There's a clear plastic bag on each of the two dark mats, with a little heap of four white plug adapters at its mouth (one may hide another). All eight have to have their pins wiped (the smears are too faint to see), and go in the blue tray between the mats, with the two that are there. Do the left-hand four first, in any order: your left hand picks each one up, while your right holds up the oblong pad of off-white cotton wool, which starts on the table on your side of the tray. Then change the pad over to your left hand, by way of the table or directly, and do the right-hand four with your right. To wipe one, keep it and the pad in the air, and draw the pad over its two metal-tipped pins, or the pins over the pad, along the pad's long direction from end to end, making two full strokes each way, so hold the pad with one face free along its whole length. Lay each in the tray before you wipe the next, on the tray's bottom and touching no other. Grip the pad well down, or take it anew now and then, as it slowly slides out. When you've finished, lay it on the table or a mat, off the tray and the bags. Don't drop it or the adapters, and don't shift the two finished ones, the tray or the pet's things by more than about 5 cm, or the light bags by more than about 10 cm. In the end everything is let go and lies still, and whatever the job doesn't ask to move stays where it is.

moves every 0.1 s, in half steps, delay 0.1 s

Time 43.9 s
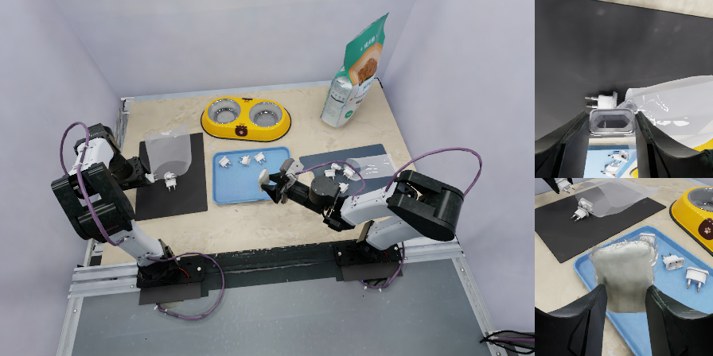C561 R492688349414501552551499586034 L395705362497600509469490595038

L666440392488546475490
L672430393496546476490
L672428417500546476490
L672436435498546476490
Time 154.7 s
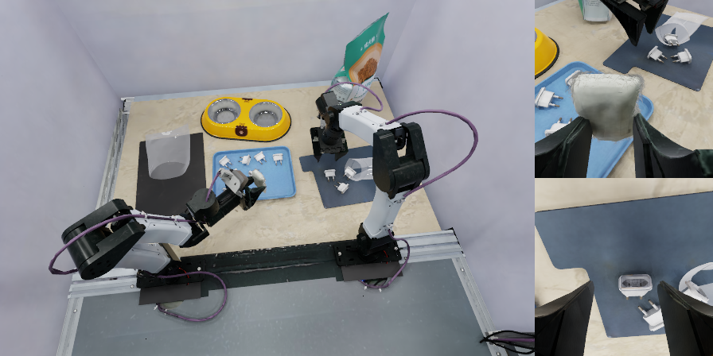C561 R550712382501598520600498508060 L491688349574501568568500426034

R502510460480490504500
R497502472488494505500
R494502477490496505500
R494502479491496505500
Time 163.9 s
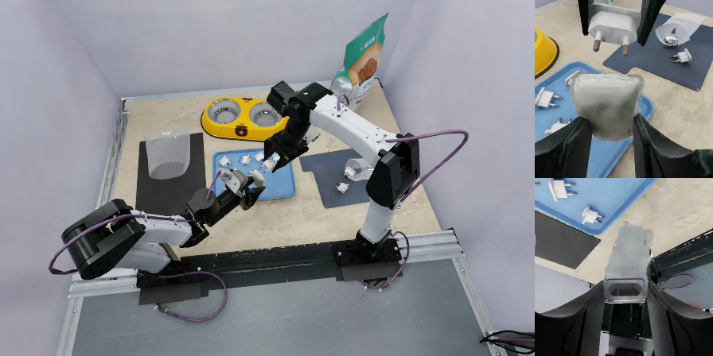C561 R499676356472596496563516424038 L491688349574501568568500426034

R500496502
hold
hold
hold
R500500500
R498500498
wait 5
R500516498494500495490
R500532498491500491490
R502562498483500484490
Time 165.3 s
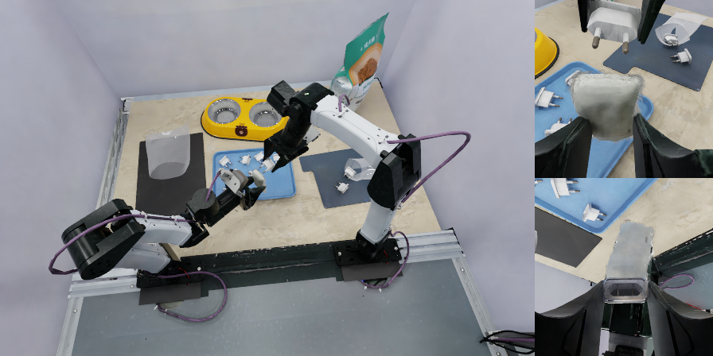C561 R498676356471596497563517424038 L491688349574501568568500426034

R502590498476500478490
R504602496472500475490
R504606496472500473490
R507608495472500473490 L502494500
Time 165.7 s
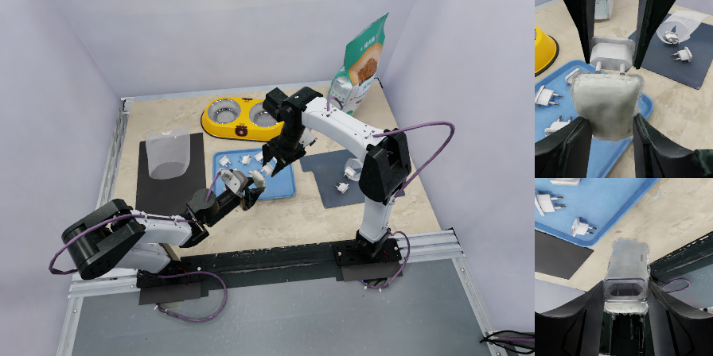C561 R498685356478597489564506424038 L490689349574502568568500426034

R507598495474500476490 L502494500
R509588493478500478490 L502494502
R509574495480500482490 L500494502
R509538495489500489490 L500496502
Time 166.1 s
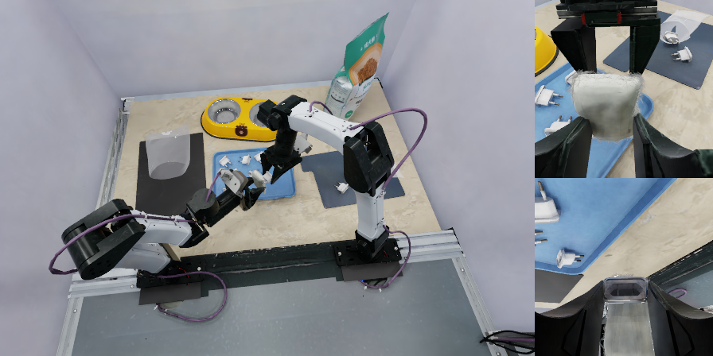C561 R498697356487597479564492424038 L490689349574502568568500426034

R507510495496500496490 L502496500
R507466495507500507490 L502496502
R506432497515500513490 L500496502
R504402496522500520490 L500496502
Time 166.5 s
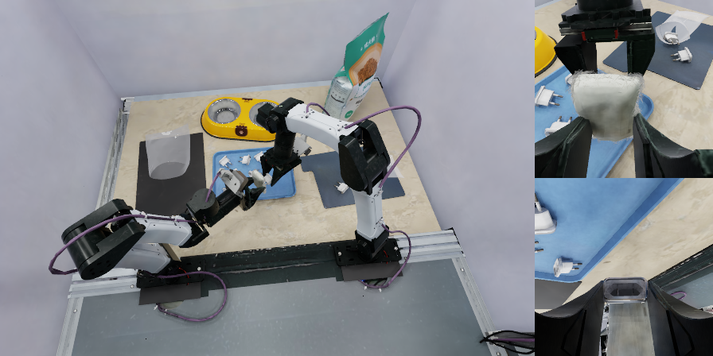C561 R498699356488597479564491424038 L490689349574502568568500426034

R504386498526500522490
R502406496520500520490 L502506500
R502430498515500513490 L502508500
R500474500504500504490 L502506500
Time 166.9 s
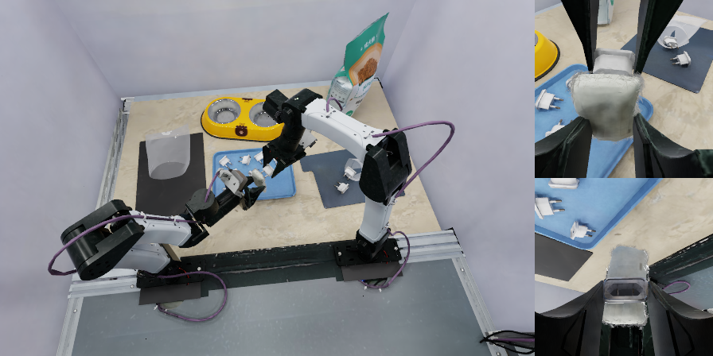C561 R498684356476597492564509424038 L490688349574500568568500426034

R500506500496500496490 L500506502
R500540500487500489490 L500506502
R502570500480500482490 L500506500
R502572500480500480490 L502506500
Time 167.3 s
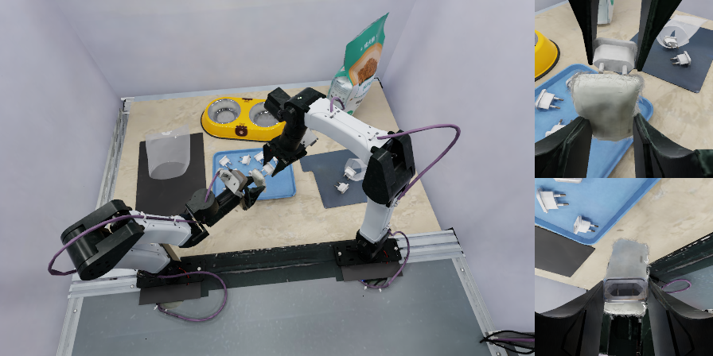C561 R498683356476597492564509424038 L490688349574501568568500426034

R504584498476500478490
R507588495474500478490
R507574495478500480490 L500496502
R507566495480500482490 L500496502
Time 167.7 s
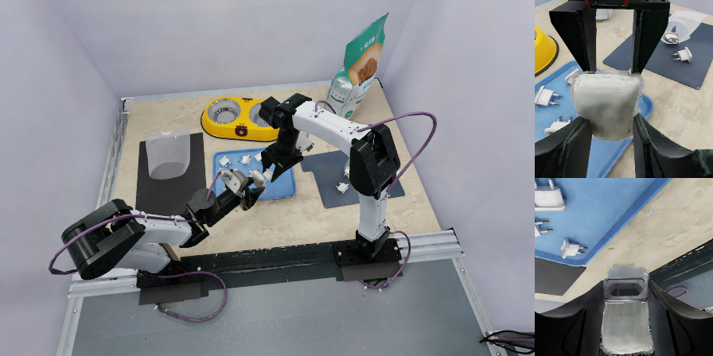C561 R498693356483597484564498423038 L490689349574502568568500426034

R507552495483500484490 L500496500
R507518495493500493490 L502494500
R504492496498500498490 L500496500
R504446496509500509490 L500496500
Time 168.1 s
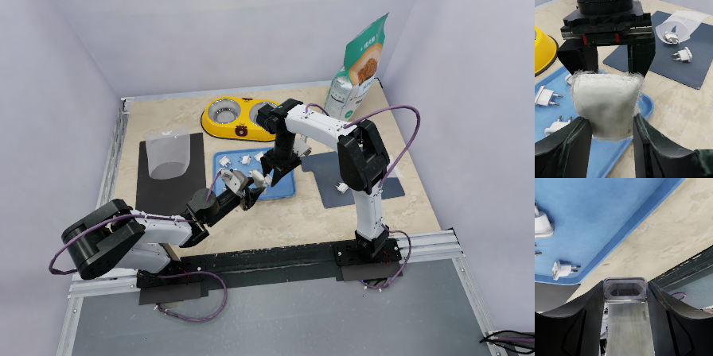C561 R498701356489597477564489424038 L491689349574502568568500426034

R502408498520500518490
R502374498528500527490
R502358496531500531490
R500386496524500524490
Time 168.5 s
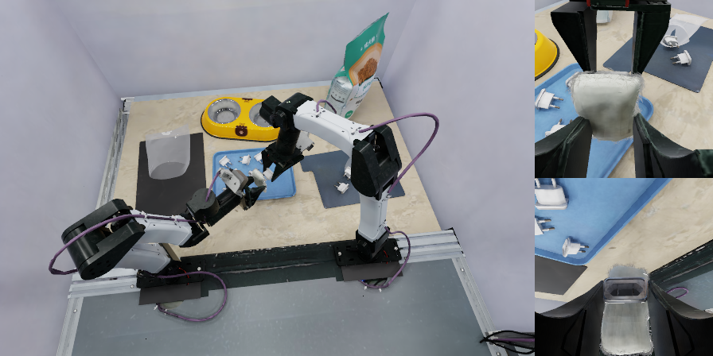C561 R498692356483597485564500423038 L491688349574501568568500426034

R498416498516500518490 L498504500
R516464522509500509490 L498506498
R537496539504502500490 L498506498
R553514553 L498506498
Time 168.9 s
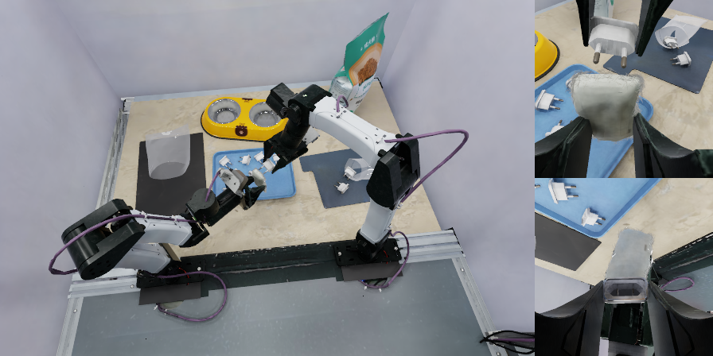C561 R498678356472596497563516424038 L491688349574500568568500426034

R551544555501504492490 L498506498
R540570548501502488490 L498506498
R527594539499500486490 L500504498
R522606542501500484490 L498502500
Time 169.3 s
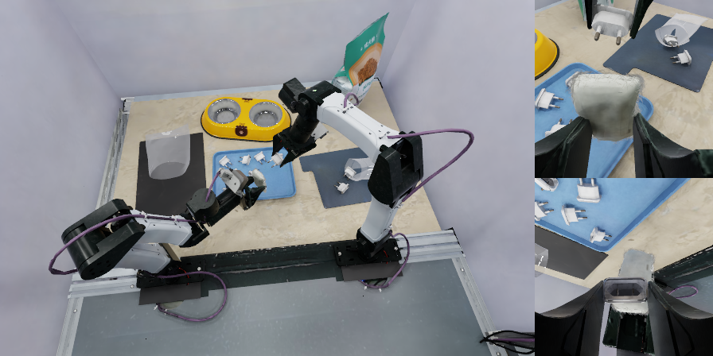C561 R505681363473596499560516422038 L491688349574501568568500426034

R524608550505504484490
R525606556508504483490
R525606556508506483490
R525606556508506483490
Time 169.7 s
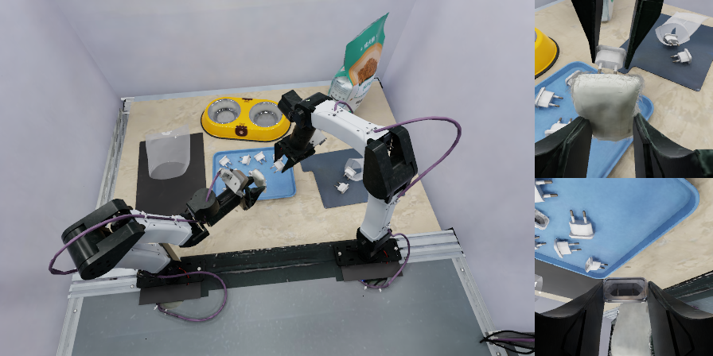C561 R507694366478598498560512421038 L491688349574502568568500426034

R526604549506504482490
R523576538505504486490
R519568530501502486490
R518562524497500488490
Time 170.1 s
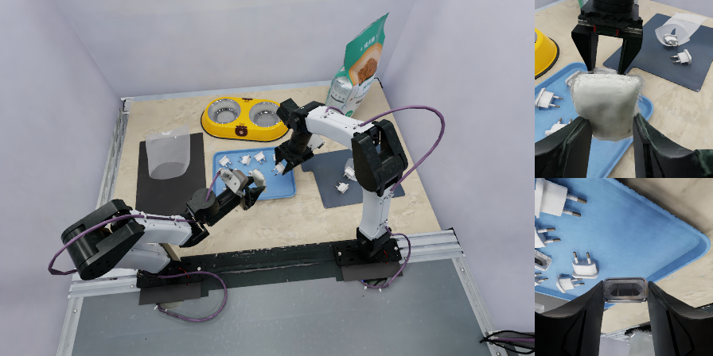C561 R508707371483599500558510419038 L491688349574501568568500426034

R520566518493500485490
R521564514491500485490
R521552514495500488490
R519536514497500490490
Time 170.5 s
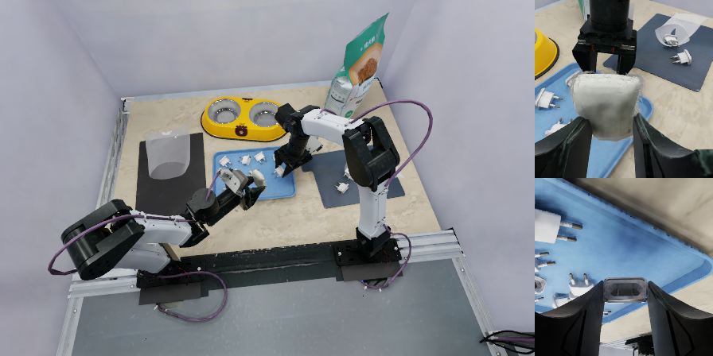C561 R508714372487599497558505419038 L491688349574501568568500426034

R519530516499500490490
R519532514497500490490
R519534514495500490490
R517532514497500490490
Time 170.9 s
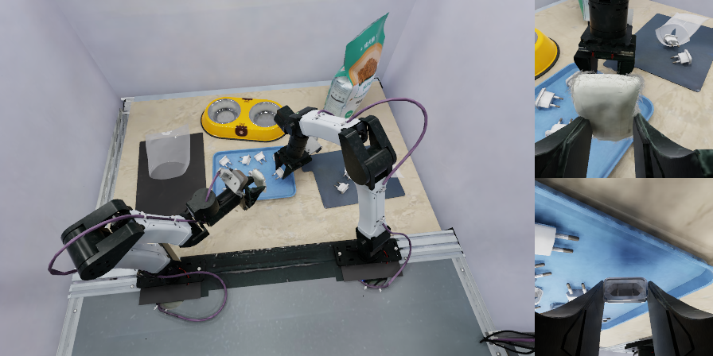C561 R509717372488599495558503419038 L491688349574501568568500426034

R517528516497500492490
R515524517499500492490
R515520517499500492490
R513518517501500494490
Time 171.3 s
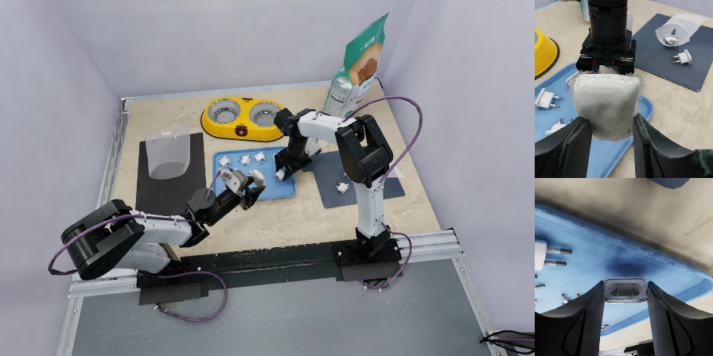C561 R509720372490599493558500419038 L491688349574501568568500426034

R512512519501500494490
R512510519503500494490
R512510519503500494490
R513510517503500494490
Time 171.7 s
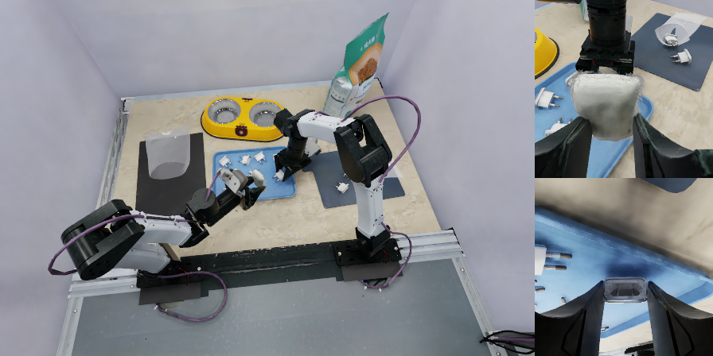C561 R509721372490599493558500419038 L491688349574501568568500426034

R513508515
R509506511
R506502505
hold
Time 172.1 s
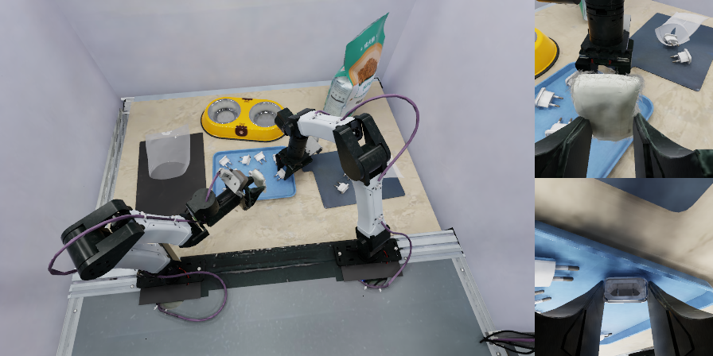C561 R510722374492600494558500418038 L491688349574501567567500426034

hold
hold
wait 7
R500500498498500500517
R500500496498500500517
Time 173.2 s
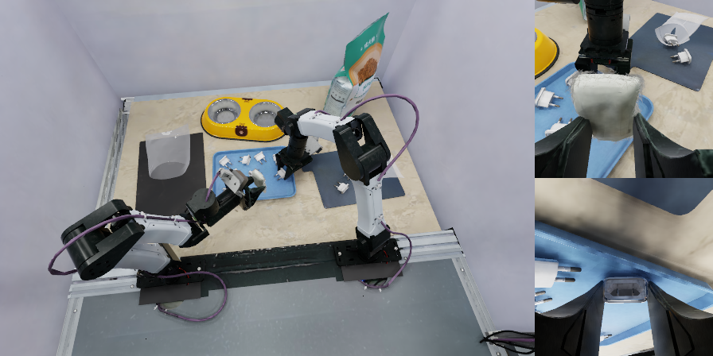C561 R511722375493600494558500419038 L491688349574501567567500426034

R500500498498500500517
hold
hold
hold
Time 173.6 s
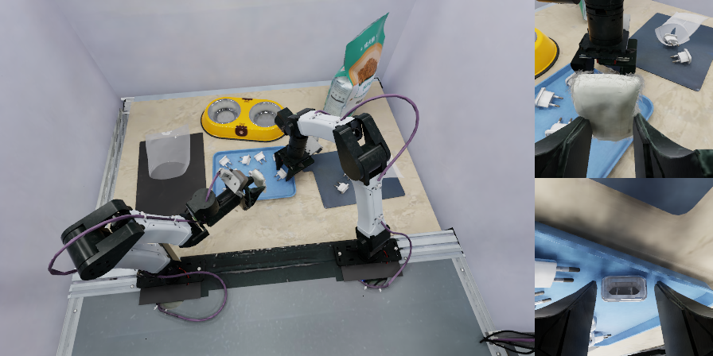C561 R511722374493600494558499419054 L491688349574501567567500426034

hold
R498472502506500505500
R498446502513500509500
R498426504517500512500
R498408504523500516500
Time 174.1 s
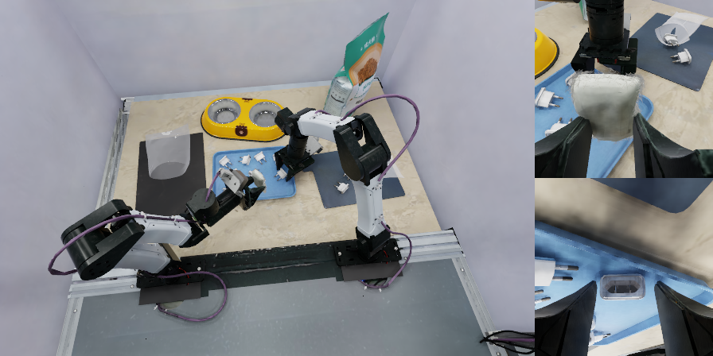C561 R511721374493600494558499419054 L491688349574501567567500426034

R531422491516466505507
R562446477509432495507
R597478467515402487505
R617490468527386490500
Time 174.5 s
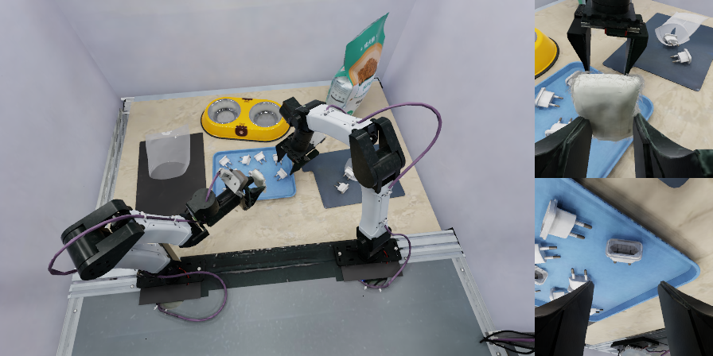C561 R514709374489599501570509429061 L491688349574501567567500426034

R625490467541376494500
R627492471549370494500
R620496487557368493500
R617502494559366489500
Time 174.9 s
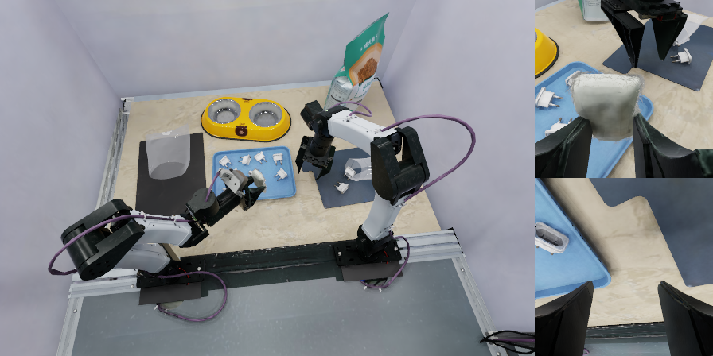C561 R531708367489599504594511469061 L491688349574501567567500426034

R617506498562366483500
R616504500562368479500
R605520497550378478500
R593536494538388477500
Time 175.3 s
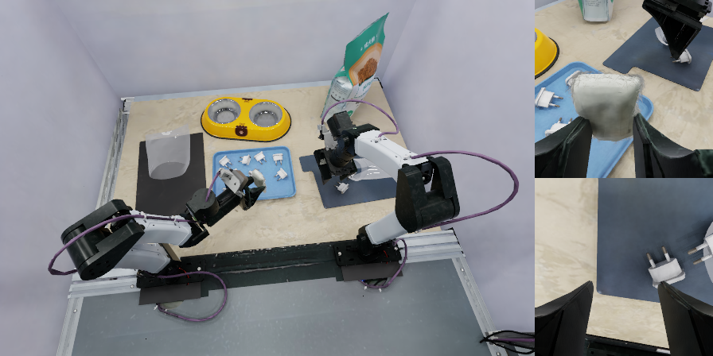C561 R550709361486597520595508530061 L491688349574501567567500426034

R554534503526418484500
R521524510517446491500
R496506522516468499500
R490502521514482503500
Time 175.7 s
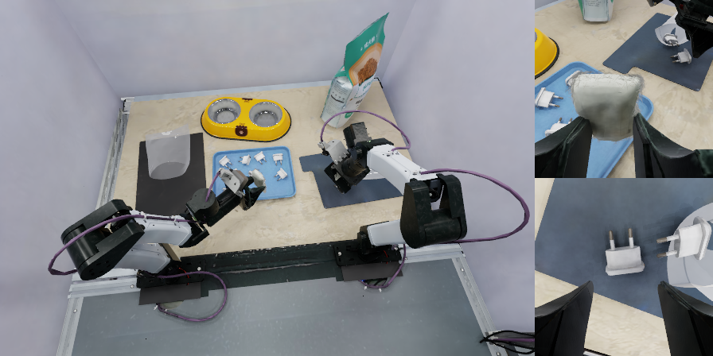C561 R563713358487596524574494567061 L491688349574501567567500426034

R489502515512488505500
R489502511509492507500
R489502509507496507500
R491502505506498505500
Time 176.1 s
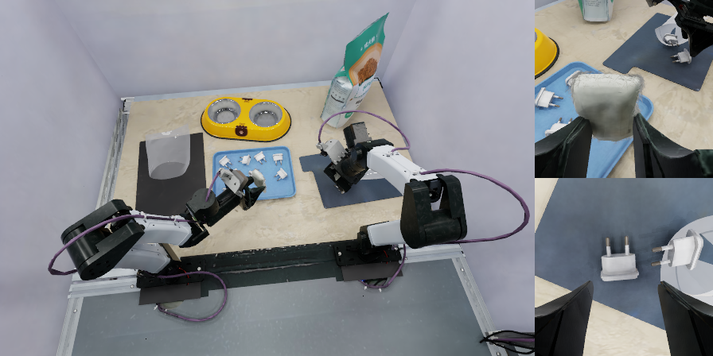C561 R562713360485595526570491571061 L491688349574501567567500426034

R496500504
hold
hold
hold
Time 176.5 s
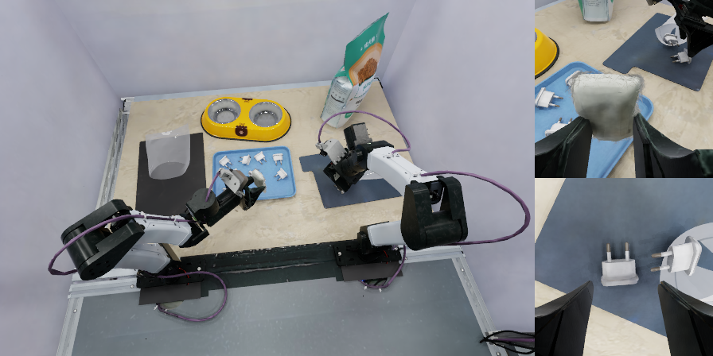C561 R562713360483594529569491572061 L491688349574501567567500426034

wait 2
R501510494494500499500
R501520488490498497500
R501526486486498497500
R501532484484498497500
R503530486484498497500
R503528488484498497500
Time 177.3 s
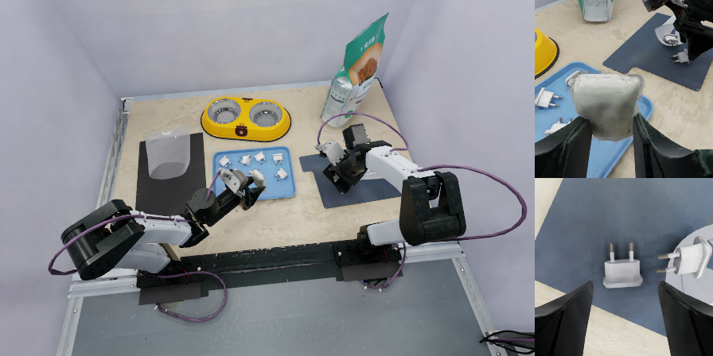C561 R562716359484596524569494572061 L491688349574501567567500426034

R503528488484498497500
R501526490484498497500
R501520492488498497500
R501516494490498497500
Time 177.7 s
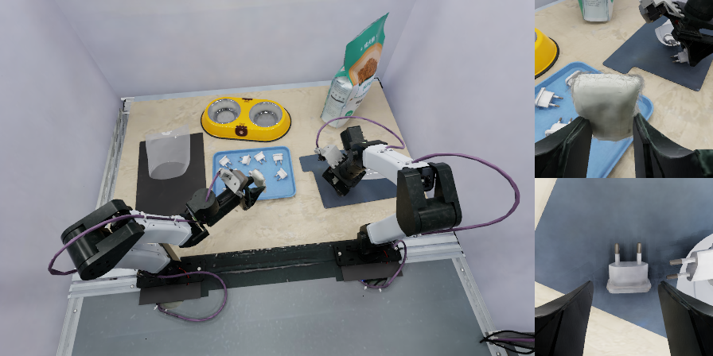C561 R562720357485597517569498572061 L491688349574501567567500426034

R500508498
R500506500
hold
hold
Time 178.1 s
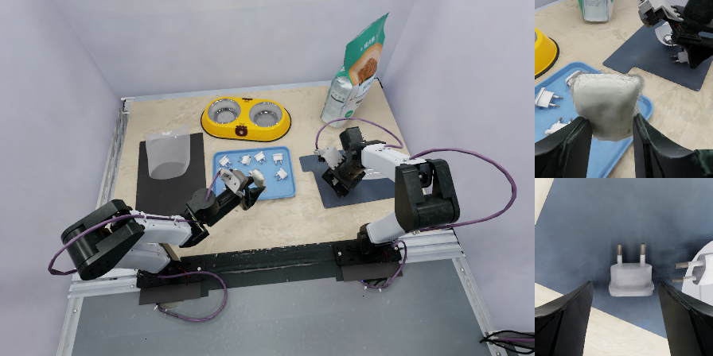C561 R562721357485598515569499572061 L491688349574501567567500426034

hold
R502502502498500500460
R500500502498500500460
R500498504500500500460
R498496504500498500463
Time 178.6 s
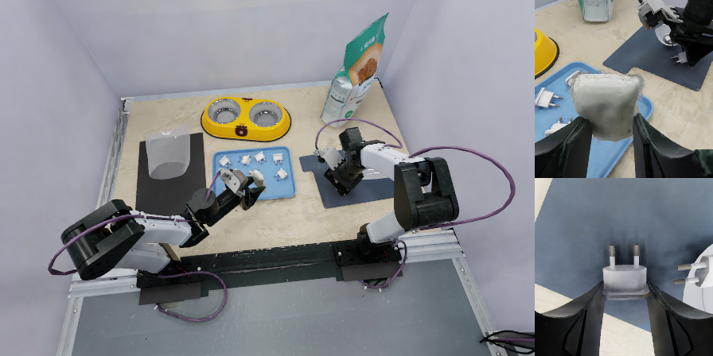C561 R562722356486598514569500572038 L491688349574501567567500426034

R500496504502500500463
R500496504502500500463
R499468510516500503490
R497442516532500505490
R496420520543500508490
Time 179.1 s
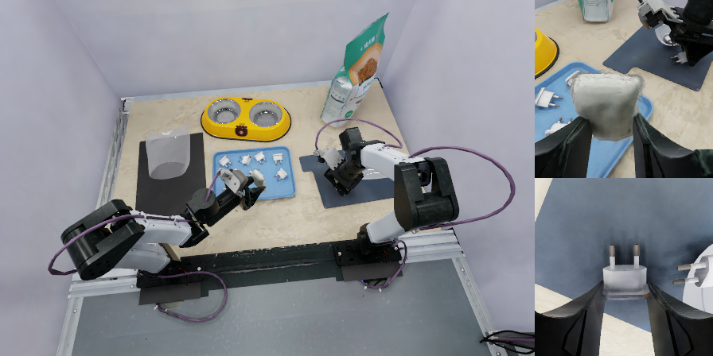C561 R562721357485598516569498573038 L491688349574501567567500426034

R497416516545500508490
R482438498496480504490
R465456485446460497490
R417450483439424505490
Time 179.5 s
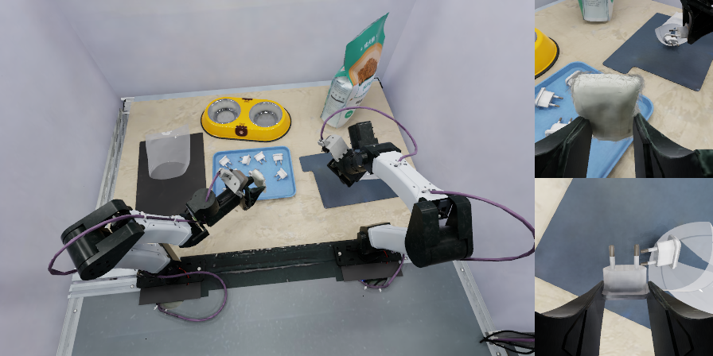C561 R561706362480592534566487574038 L491688349574501567567500426034

R378442473452400518490
R354426445475386536490
R346412446488382549490
R343416458495384558490
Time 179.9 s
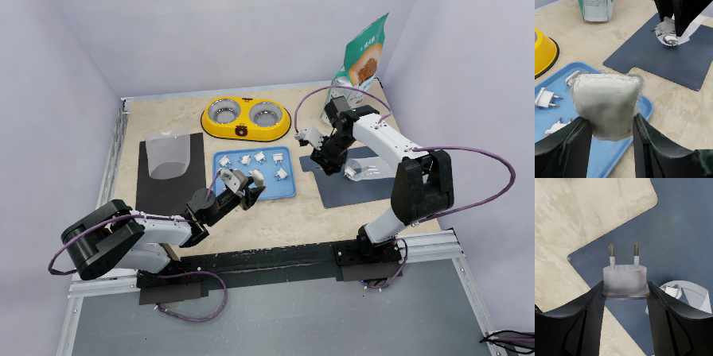C561 R545699364469595506533505594038 L491688349574501567567500426034

R343420462500386562490
R339418461510390571490
R337414463515394578490
R350432450512408567490
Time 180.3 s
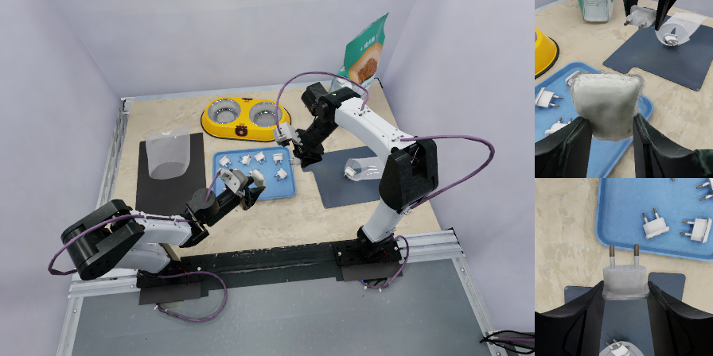C561 R518685364445582483469500595038 L491688349574501567567500426034

R363450439507422555490
R405472439499448536490
R444482451494468522490
R479486470493486513490
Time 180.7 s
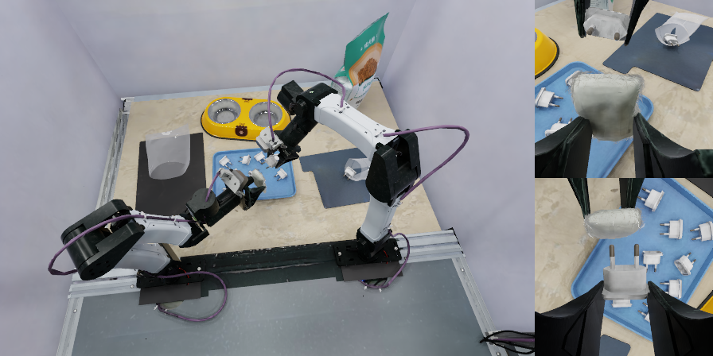C561 R498679358437569465438483576038 L491688349574501567567500426034

R493488483493494507490
R495490484491496505490
R497492484492498503490
R497492486492498503490
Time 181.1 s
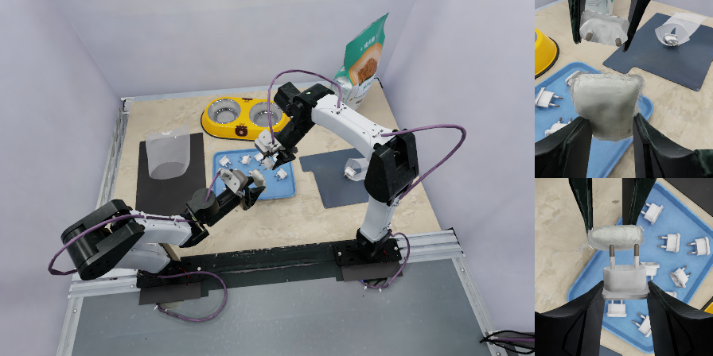C561 R497678357437568463435480574038 L491688349574501567567500426034

R499494486492500503490
R499494488492500503490
R499496490494500501490
R501498492
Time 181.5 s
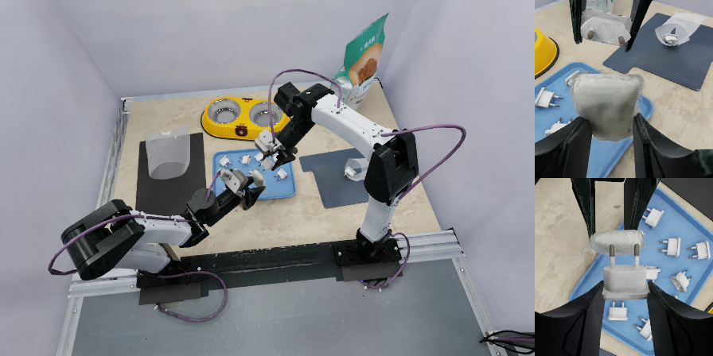C561 R496677356436566461435481574038 L491688349574501567567500426034

hold
hold
hold
hold
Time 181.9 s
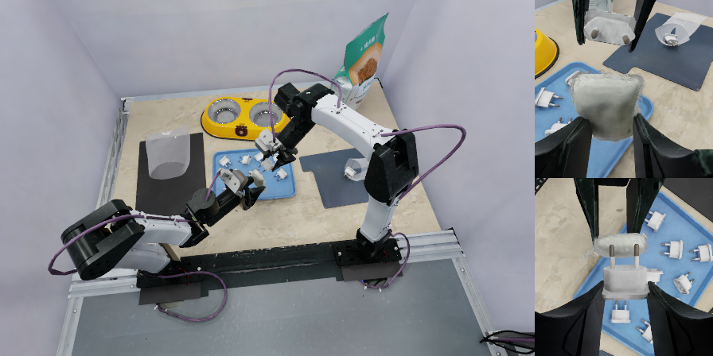C561 R496677355436565459435482574038 L491688349574501567567500426034

R502518500496500496490
R504536500491500493490
R504564498483500486490
R506590497476500480490
R509596493472500477490
R513604487470500477490
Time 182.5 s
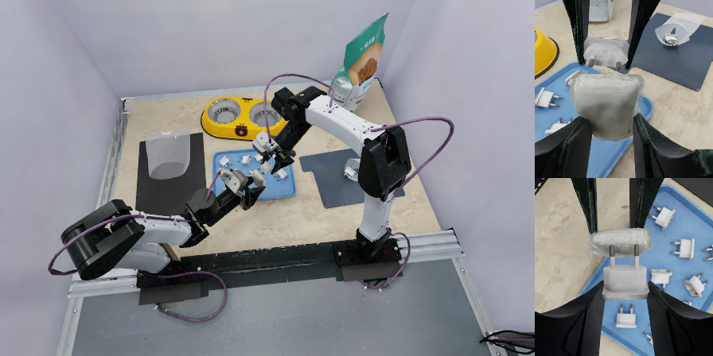C561 R496684355439565455435491575038 L490689349574503568568500426034

R517610487472500475490 L504488500
R521612490474500474490 L508472505507500493490
R521604490478500474490 L510464505509500489490
R519586494484500478490 L508472505507500493490
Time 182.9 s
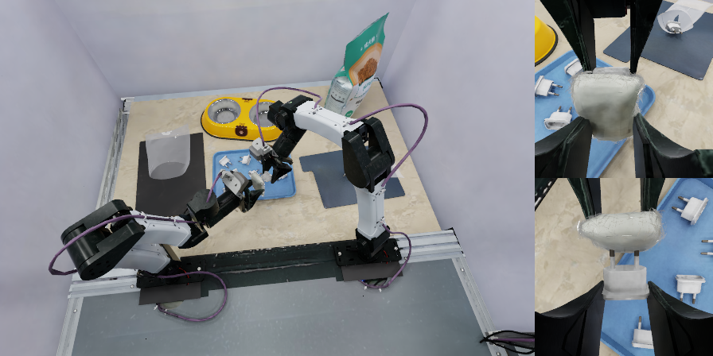C561 R496697354444562445435508575038 L489691349573505568568500426034

R516544495495498488490 L508482505
R514514497503498494490 L504490504
R512474501514498501490 L504492504
R510444501521500508490 L504492504
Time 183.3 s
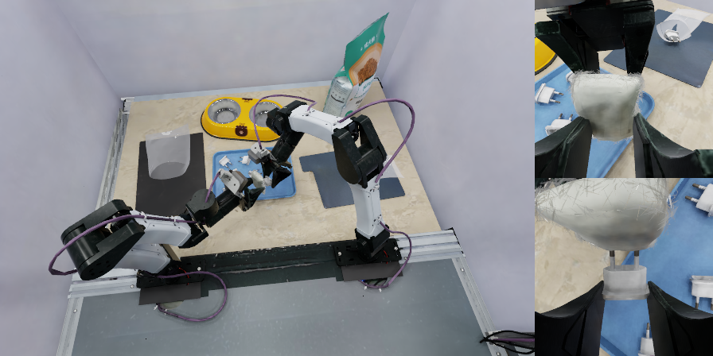C561 R496702353447562442435514575038 L490689349574503568568500426034

R508416503531500515490 L504494504
R504396502534500521490
R500408498528498521490 L494524495493500507490
R495426491518498518490 L493548493489500513490
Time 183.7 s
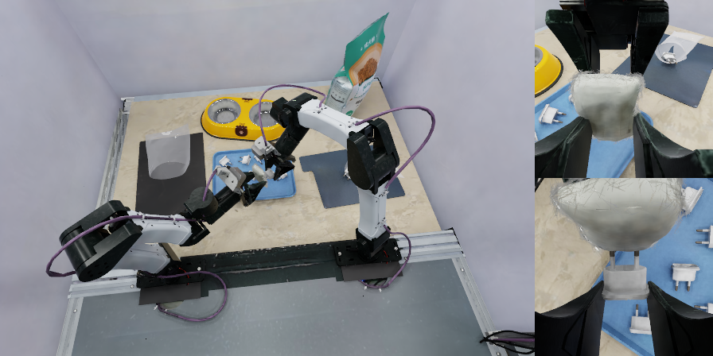C561 R498692356443566452435500576038 L491682350573493568568500427034

R495468490507498509490 L493554493487500515490
R497500490498498502490 L493546493489500513490
R499536490489498493490 L493536493491500509490
R501566488479498486490 L495522493495500506490
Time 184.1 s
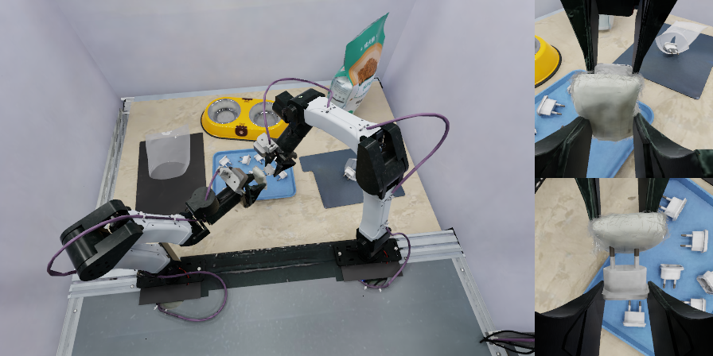C561 R498687356440566455435494576038 L491686350573499568568500427034

R501564488479498486490 L496510496
R505578486477498484490
R507578485477500484490 L502494500
R507560485481500486490 L502492500
